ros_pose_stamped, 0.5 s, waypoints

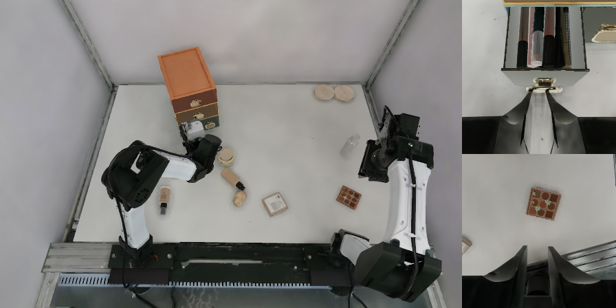R 202 -374 196, 40 -14 -91, -33 -94 0, 23. L 394 167 40, 84 33 -43, 35 -94 -2, 13. Camera -171 12 940, 51 2 -86, 1 -100 -1
right_pose: {position: {x: 0.2020, y: -0.3739, z: 0.1960}, orientation: {x: 0.963, y: -0.162, z: 0.214, w: 0.036}}
right_gripper: {position: 0.0232}
left_pose: {position: {x: 0.3935, y: 0.1665, z: 0.0400}, orientation: {x: -0.832, y: -0.146, z: -0.524, w: 0.104}}
left_gripper: {position: 0.0129}

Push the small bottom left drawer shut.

right_pose: {position: {x: 0.2019, y: -0.3739, z: 0.1961}, orientation: {x: 0.962, y: -0.163, z: 0.215, w: 0.036}}
right_gripper: {position: 0.0231}
left_pose: {position: {x: 0.4609, y: 0.1819, z: 0.0467}, orientation: {x: -0.816, y: -0.133, z: -0.553, w: 0.098}}
left_gripper: {position: 0.0120}
